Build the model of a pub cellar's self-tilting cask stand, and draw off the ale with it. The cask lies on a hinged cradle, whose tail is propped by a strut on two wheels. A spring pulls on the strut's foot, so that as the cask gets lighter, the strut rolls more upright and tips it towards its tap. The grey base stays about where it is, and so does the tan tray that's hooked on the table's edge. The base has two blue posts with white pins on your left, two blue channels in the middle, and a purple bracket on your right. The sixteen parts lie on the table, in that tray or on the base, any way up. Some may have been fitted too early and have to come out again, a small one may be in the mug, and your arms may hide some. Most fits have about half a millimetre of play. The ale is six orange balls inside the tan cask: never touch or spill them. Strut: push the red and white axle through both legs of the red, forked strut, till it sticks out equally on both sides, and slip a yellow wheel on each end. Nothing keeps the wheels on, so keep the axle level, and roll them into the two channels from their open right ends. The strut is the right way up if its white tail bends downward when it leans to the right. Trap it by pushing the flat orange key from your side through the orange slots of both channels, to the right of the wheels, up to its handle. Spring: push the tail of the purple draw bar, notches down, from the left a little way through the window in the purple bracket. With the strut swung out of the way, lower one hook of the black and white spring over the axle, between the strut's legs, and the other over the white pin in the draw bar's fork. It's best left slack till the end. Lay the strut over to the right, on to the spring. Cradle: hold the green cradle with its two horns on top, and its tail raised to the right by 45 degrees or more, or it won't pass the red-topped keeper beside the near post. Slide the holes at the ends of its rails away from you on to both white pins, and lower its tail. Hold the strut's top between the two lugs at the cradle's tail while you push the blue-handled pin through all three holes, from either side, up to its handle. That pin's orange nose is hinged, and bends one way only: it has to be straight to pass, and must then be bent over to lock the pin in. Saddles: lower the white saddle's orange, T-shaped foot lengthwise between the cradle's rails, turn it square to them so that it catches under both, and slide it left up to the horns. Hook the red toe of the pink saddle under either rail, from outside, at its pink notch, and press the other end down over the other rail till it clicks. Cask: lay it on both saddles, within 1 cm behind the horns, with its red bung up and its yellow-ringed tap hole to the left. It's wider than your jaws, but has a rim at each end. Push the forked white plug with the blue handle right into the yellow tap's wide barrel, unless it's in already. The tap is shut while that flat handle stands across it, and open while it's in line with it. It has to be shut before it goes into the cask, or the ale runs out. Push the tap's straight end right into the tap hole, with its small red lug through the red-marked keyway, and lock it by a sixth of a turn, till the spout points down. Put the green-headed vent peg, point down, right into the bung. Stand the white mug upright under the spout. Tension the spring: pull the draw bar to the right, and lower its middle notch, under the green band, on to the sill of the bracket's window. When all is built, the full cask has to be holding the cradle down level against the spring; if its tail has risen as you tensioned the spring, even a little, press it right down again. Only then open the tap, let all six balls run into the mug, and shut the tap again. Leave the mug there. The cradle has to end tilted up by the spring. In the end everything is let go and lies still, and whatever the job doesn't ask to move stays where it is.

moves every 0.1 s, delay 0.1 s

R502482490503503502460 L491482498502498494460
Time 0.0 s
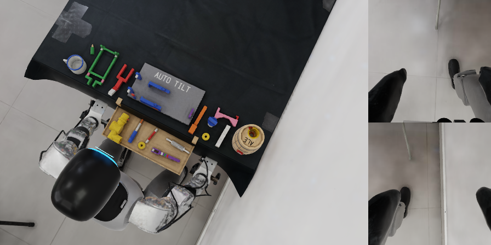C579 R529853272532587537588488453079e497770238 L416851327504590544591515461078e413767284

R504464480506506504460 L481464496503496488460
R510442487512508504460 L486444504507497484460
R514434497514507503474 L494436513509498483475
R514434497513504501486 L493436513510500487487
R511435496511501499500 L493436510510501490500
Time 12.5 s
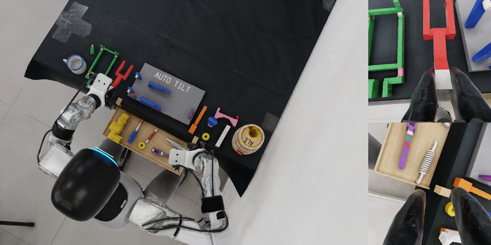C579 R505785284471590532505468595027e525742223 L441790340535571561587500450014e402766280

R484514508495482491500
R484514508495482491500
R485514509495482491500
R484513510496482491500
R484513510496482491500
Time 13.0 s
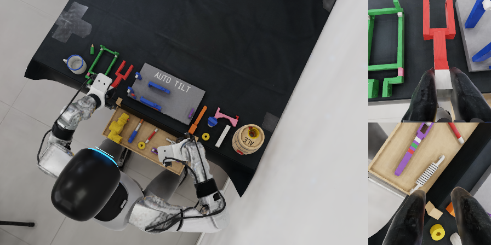C579 R498790289475595520476474594027e525747236 L441790340535571561587500450014e402766280

R484513511496482491500
R484513513496482490500e496499535
R483513514496482490500e495497537
R483515513496482490500
R480516513496482492500
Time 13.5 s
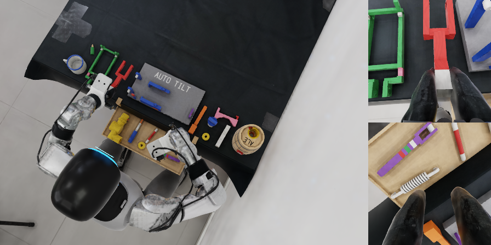C579 R490795294484598509449484584027e522748250 L441790340535571561587500450014e402766280

R482514515496482491500
R483512517497483491500e484493537
R486511517498485491500e485490534
R489510513498488493500
R489508510497491496500
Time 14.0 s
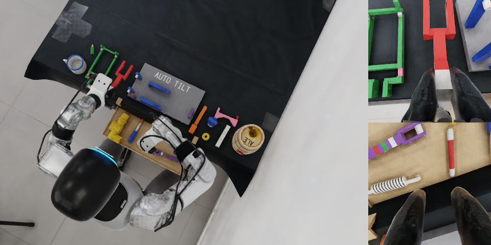C579 R483801301494600502429494570027e515748263 L441790340535571561587500450014e402766280

R491505510499493497500
R492502511500494498500
R494501510500496498500e492491514
R494500510501496498500e493490514
R494500507500497498500
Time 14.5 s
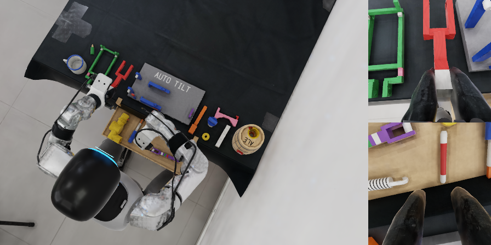C579 R480803304498600500423498564027e511747269 L441790340535571561587500450014e402766280

R493501507500497499500
R494499509501497499500
R496498508501497499500
R497497506
R497496505
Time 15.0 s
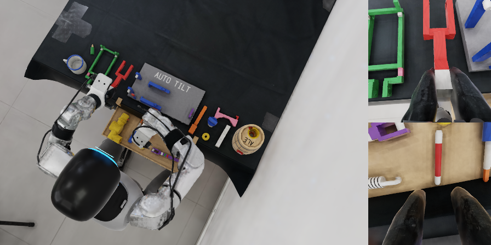C579 R479805305499600499422500562027e509746271 L441790340535571561587500450014e402766280

R497496505
R497496505
R497496505
R498497503
R499498502
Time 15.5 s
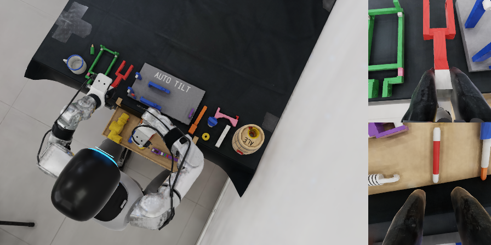C579 R478804306499600500421500561027e508745272 L441790340535571561587500450014e402766280

hold
hold
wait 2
R500507499
R500513499
R501515499
